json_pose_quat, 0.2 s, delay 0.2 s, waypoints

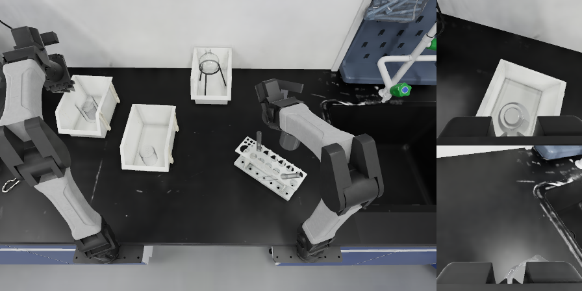R 380 -254 89, 58 -44 -69, -44 -88 20, 5. L 464 450 177, 61 15 -78, 29 -96 4, 13. Camera -141 -31 827, 52 0 -86, 0 -100 0
{"right": {"position": [0.380, -0.254, 0.089], "rotation": [0.178, 0.902, -0.175, 0.354], "gripper": 0.005}, "left": {"position": [0.464, 0.450, 0.177], "rotation": [0.028, -0.932, -0.146, -0.330], "gripper": 0.013}}

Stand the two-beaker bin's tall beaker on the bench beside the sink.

{"right": {"position": [0.388, -0.262, 0.105], "rotation": [0.170, 0.879, -0.203, 0.396], "gripper": 0.000}, "left": {"position": [0.465, 0.450, 0.176], "rotation": [0.029, -0.931, -0.144, -0.334]}}
